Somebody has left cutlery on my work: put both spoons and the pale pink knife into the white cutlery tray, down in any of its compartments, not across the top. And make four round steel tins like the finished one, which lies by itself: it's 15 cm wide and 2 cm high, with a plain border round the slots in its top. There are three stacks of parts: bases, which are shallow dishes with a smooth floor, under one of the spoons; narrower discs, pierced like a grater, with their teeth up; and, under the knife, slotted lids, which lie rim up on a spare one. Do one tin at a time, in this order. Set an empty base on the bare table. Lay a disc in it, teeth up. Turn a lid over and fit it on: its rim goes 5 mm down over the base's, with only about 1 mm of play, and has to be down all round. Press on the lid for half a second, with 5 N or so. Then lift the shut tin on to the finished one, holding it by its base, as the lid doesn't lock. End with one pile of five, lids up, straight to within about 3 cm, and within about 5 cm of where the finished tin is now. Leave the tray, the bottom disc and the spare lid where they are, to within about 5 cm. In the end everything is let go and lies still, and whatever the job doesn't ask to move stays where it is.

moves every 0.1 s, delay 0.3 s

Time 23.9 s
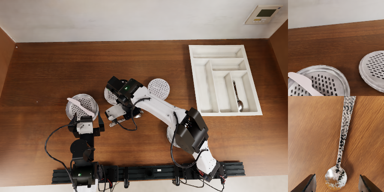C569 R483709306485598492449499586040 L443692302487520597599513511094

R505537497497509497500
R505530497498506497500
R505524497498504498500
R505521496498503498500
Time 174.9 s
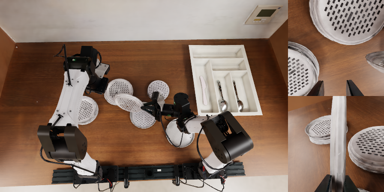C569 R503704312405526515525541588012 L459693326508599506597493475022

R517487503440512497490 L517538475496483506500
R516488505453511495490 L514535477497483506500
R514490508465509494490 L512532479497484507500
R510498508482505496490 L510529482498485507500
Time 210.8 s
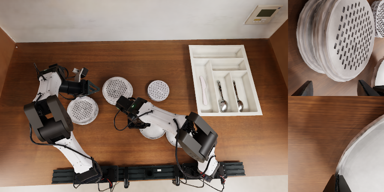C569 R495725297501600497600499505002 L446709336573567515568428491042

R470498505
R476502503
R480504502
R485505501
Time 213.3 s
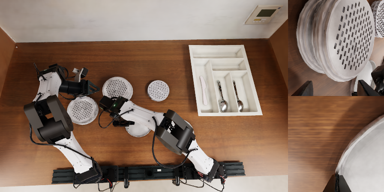C569 R481731299501600498600499503002 L446709336573567515568428491042

R501489500
R505481505499499501500 L505496501499500501500
R508472510498499502500 L510491501498501502500
R520468526496497507500 L526485503495500504500
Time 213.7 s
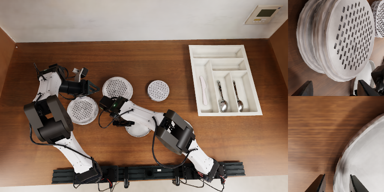C569 R481731299501600498600499503023 L446709336573567515568428491042

R530466541495496512500 L541479506493501507500
R543465552494495515518 L555481508491500510500
R550469550493492516518 L557486510490497511500
R550473544493490518509 L556492511490494512500
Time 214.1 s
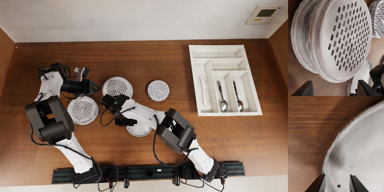C569 R487728303502600491600499503023 L453706336572569511570429493042

R548476541494488519500 L555496511490491513500
R546475539497488520500 L555499512492490512500
R542473540500489522500 L554499513493488512500
R539472543504489523500 L554502513495487511500
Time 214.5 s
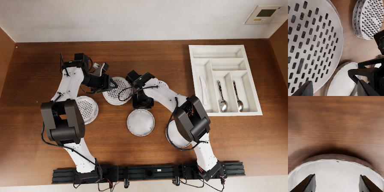C569 R506724320490598482599511503041 L474704338565576503576435498042

R538471547506490524500 L555505514496486510500
R536475545508491523500 L550511512496486509500
R535481542508492522500 L544516512496486508500
R531487534507492519500 L534526512495488507500
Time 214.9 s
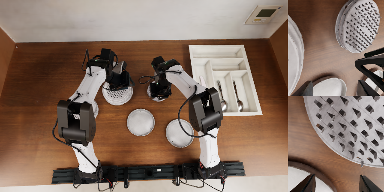C569 R523719333473594479596528506041 L494704340557582504582443506042

R527488532508493517500 L527533510495489506500
R519492526508494515500 L518536509496491505500
R513497521508495512500 L512537506497494504500
R506501513506496509500 L505535501497496504500
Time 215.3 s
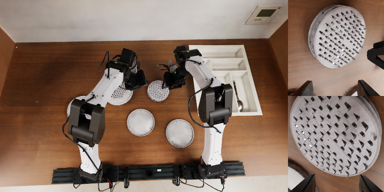C569 R536717345459589483590543510041 L508707343553584508583446514042

R501502508504496507500 L500534497495497505500
R500499506504497505500 L500528496495499505500
R501498505503498504500 L500523497497499505500
R501496504502499504500 L501520497498500504500
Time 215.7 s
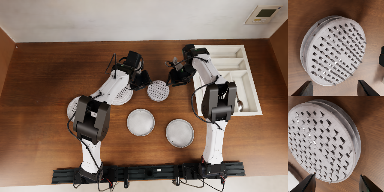C569 R539719348453587485586549515041 L511712345553584512582446519042

R501496504502499504500 L501519497498500504500
R501496504502499504500 L501518497497500504500
R502496503502500504500 L501517497497500504500
R502497503502500503500 L501515498498500503500
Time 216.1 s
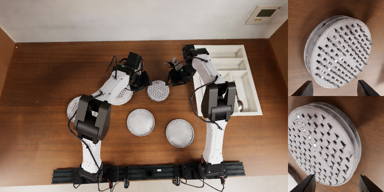C569 R539719348453587485586549516041 L511713345552584511582446519042

R502497502 L500509499
R500498500 L499504500
L499502500
L500502499
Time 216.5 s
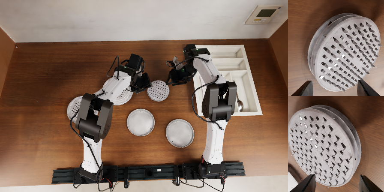C569 R539718349450586486584551517041 L511717344550586510584449520042

hold
hold
hold
hold
hold
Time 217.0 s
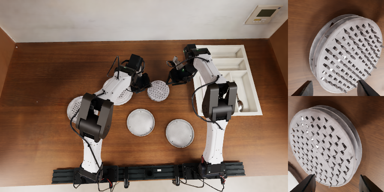C569 R539718349450585486584552517041 L511718344550586510584449521042

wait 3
R500501500 L501503500
R499504500 L502506499
R498509498 L503511497
R498511497 L504513496
R497511496 L503513496
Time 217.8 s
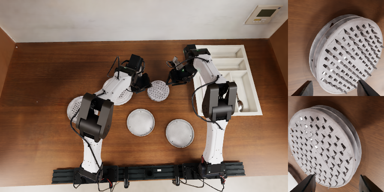C569 R539719349450585486584552517041 L511718344550586510584449520042

R497506498 L502508497
R497505499 L501506499
R496505499 L501506500
R496507498 L502508500
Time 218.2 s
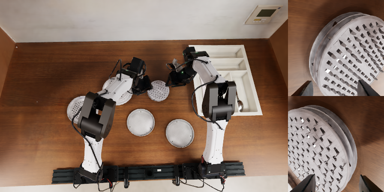C569 R539723349450585487584552517041 L513723343550586509584449520042

R496508497 L502509499
R497508498 L501507499
R496507497 L501505500
R496506498 L500503501
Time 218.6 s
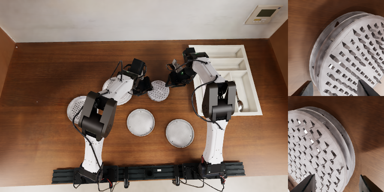C569 R539725349450586488584552518041 L514725343550586510584449520042

R496505497
R496504498
R496504497
R496504497
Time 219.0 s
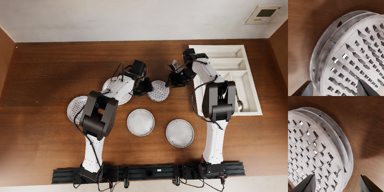C569 R539725349450586488584552518041 L514726343550586509584449520042

R496504497
R496503498
R497503498
R498503499
R499503499
R500503499
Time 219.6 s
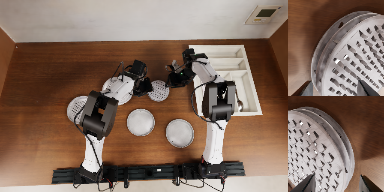C569 R538726348450586488584552517041 L514726343550586510584449521042

R500503499
R500503500
R500502500
hold
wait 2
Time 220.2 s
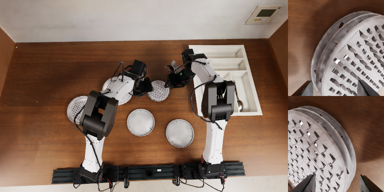C569 R538726348450585487584552517041 L514726343550586510584449521042

hold
R499499501 L501499501
R498499500 L503499501
R495499500 L506499502
R493499499 L508499502
R494499499 L507497504
R494498498 L508496505
R494498498 L508495506
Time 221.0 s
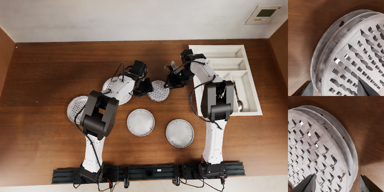C569 R536727348450585486584552517041 L515727342550586509584450521042

R496498498 L507495505
R495497497 L508495504
R494497497 L509495503
R494497497 L509495502
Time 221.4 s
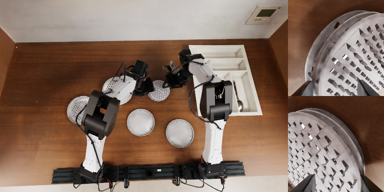C569 R535727348450586487584552516041 L516727343549587510584450521042

R494497496 L509495501
R494497496 L509495501
R494497496 L509495501
R494497496 L509496501
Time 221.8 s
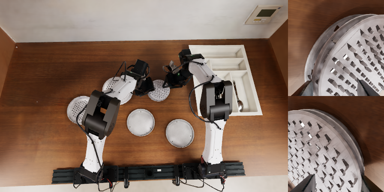C569 R535727348450586487584551516041 L516727344548587510584451522042

R493497496 L508496500
R493497496 L508496499
R493497496 L507496498
R493497496 L505498497
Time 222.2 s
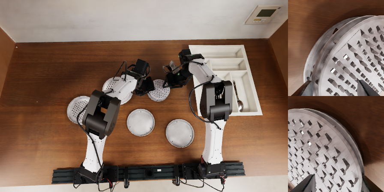C569 R536727348451586487585550516041 L516727344547587510585451522042

R493497496 L504499497
R493497496 L504499497
R493497496 L504499497
R493496496 L504499497
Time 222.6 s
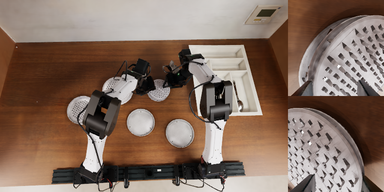C569 R536727348451587488585550516041 L517726345548587511584451521042

R493496496 L504499497
R492495496499499503500 L504498497499501497500
R492495496499499504500 L504497497498502496500
R492494496499500505500 L504497497498502496500
R492493496499500506500 L504496498498502495500
R492493496498500506500 L504496498498501495500
R491493496498500506500 L504496498498501495500
R491493496498500506500 L503497498498501496500
R491493497499500506500 L503498498499501496500
R491493497499500506500 L503498498499501497500
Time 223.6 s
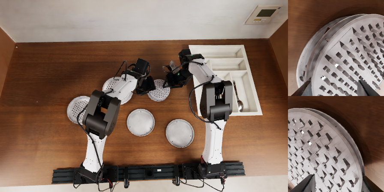C569 R536727348451587488585550516041 L517726344550586510584449521042

R492493496498500506500 L503498498499501497500
R491493496498500506500 L503498498499501497500
R491493496499500506500 L502498498499501497500
R491493497499500506500 L502498498499501497500
R491493496498500506500 L502498498499501497500
R491492496498500506500 L503497498499501497500
R491491496498500506500 L502496498499501497500
R491486497499500506500 L502491498499501497500
R491481498499500506500 L502486498499501497500
R491476498499500506500 L503481499499501497500
R491471501501500507500 L502476503
R490469505503500507500 L500474508504499498500
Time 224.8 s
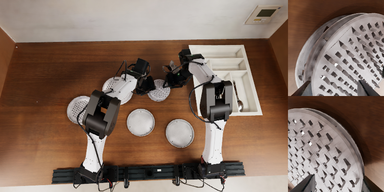C569 R536727348452586486585550515041 L518725343551586508583449522042

R490468506504500507500 L499475510505499498500
R490470506504500507500 L499476509505499498500
R490471506504500507500 L499477510505499498500
R490472506504500507500 L499478510505499498500
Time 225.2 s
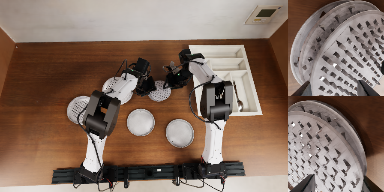C569 R536725346452586484585550514041 L518724341551586504583449523042

R490473506504500507500 L499478510506499498500
R490474506504500507500 L498479510506499498500
R490474505504500507500 L498480509505499499500
R490477505504500507500 L498480509505499499500
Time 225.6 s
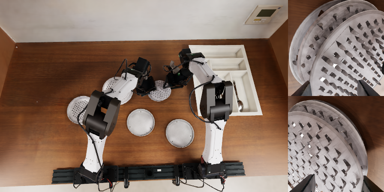C569 R536725346452586484585550514041 L518723341551586504583449523042

R492484503502500506500 L498481509505499499500
R493492501500500505500 L499486507504499499500
R494498498499500504500 L499491504503499499500
R494499498499500504500 L499491504
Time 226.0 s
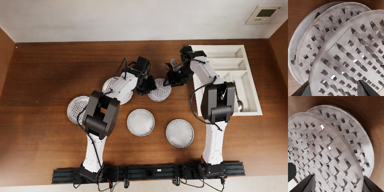C569 R535719348450586488584551516042 L518721343552585506583448522042

R494499498499500504500 L499492503
R494498497499500504500 L499489504
R494498497499500504500 L499487504
R492495491498500504500 L497481501
R489494486498500504500 L495476498
R485494476498500503500 L490476489
R481497469497500502500 L485481481
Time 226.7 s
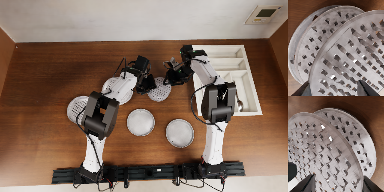C569 R535718349449585488584552516042 L518720343552585506583448522042

R479502463496499500500 L480490472
R478508461495499500500 L479496470
R478511461495500499500 L479499468
R479512460495500499500 L479500467
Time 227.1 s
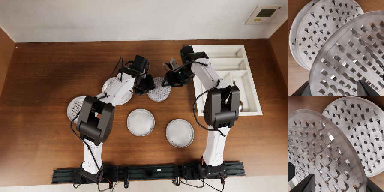C569 R531713342447584490582554517042 L515713338552585508582448522042

R479512459495500499500 L480499467
R479512458495500499500 L480500467
R479514459495500499500 L480501467
R480514459495501498500 L480502466
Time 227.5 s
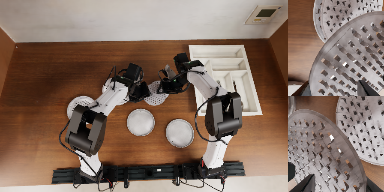C569 R524713332446584490582555518042 L508713327551585508582448523042

R481515460495501498500 L482503467
R483515462495501498500 L484503469501502498500
R489514472495501498500 L490502479501502498500
R491515475495501497500 L492503481501502498500
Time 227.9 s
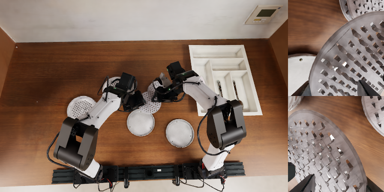C569 R517713321446583490581555518042 L502713316551586509583449523042

R492516477496501497500 L492504483501502497500
R491516476496500498500 L491504481500502497500
R494515481496500498500 L495502486500502497500
R496516483496500498500 L497503489500502497500
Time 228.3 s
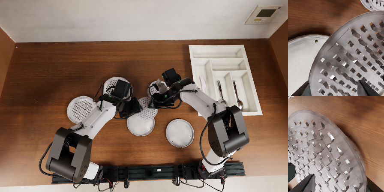C569 R514714314446583489582555517042 L498714310550586509583449523042

R496517484497500498500 L497504490500502497500
R496518484497500497500 L497505489500502497500
R497517484497500497500 L497505490500501496500
R497517486497500497500 L498504491501501496500
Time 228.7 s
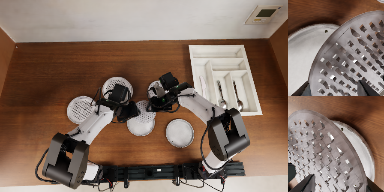C569 R512715311445583489581556516042 L496715306550586508583450523042

R498517487497500498500 L499504492500501496500
R499517487497500498500 L499504493500501496500
R500515489497500498500 L500503494500502496500
R500514490497499497500 L501501495500502496500
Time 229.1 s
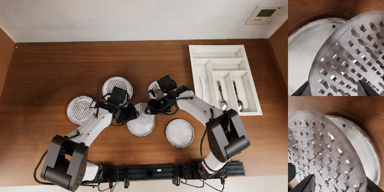C569 R510717309446583489582555516042 L495717304550586509583450522042

R500512491498499498500 L501500496500501496500
R500512491498499498500 L501500496500501497500
R500513491498499498500 L501500496500501497500
R500512491498499498500 L501500496500501496500
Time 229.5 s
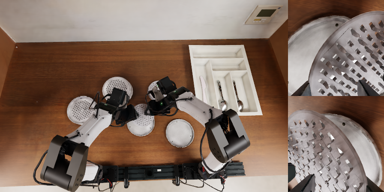C569 R510718308446583489582556515042 L494718304550586509583450522042

R500512491498499498500 L501500496500501496500
R500512491498499498500 L501500496500501496500
R500514491498499498500 L501501495500501496500
R500516490498499498500 L501503495500501496500
R500521488498499497500 L501507493500501496500
R499525486497499497500 L500510491500501497500
R499527484497499497500 L500513489499501497500
R499527484496499497500 L500513489499501497500
R500525485496499497500 L500511489498501497500
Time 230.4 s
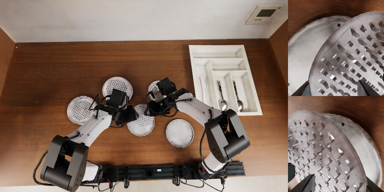C569 R510719307446583490582555516042 L494720303550586510583449522042

R500525486496499498500 L501510490498501497500
R500526486495499498500 L501510490498502497500
R500526485495499497500 L501510490498502497500
R500527485494499497500 L501510489498502497500
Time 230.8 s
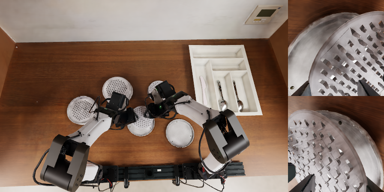C569 R509722306445583491582555517042 L493722302550586511583449521042

R501527485494499497500 L501510490497502497500
R501527485495499497500 L502510490497502497500
R502525486495499497500 L502508491497502496500
R503524486494499496500 L503507491497502496500
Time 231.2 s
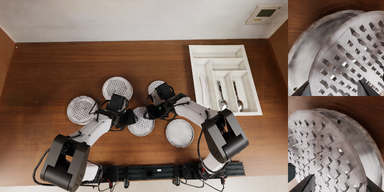C569 R509724305445583491581556517042 L493724301550586511583449521042

R503522487494499496500 L503506492497502496500
R503522487495499496500 L503506492497502496500
R503522487495499496500 L503506492497502496500
R503522487495499496500 L503505492497502496500
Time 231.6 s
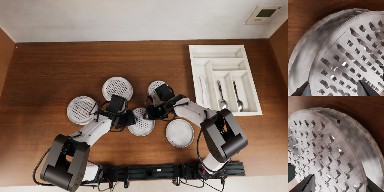C569 R508725305445583491581556517042 L493725301550586511584449521042

R503522487495499496500 L503505492497502496500
R503522487495499496500 L503505493497502496500
R503523487495499496500 L504506492497502496500
R503524487495499496500 L504506492497502496500
R504524487495499496500 L503506492497502496500
R505524487495499496500 L502505493497502496500
R506521489495499496500 L499503494497502496500
R506518491495499496500 L497501495497502496500
R507515493495499496500 L493499495497502496500
R508512496495499496500 L490498495498501497500
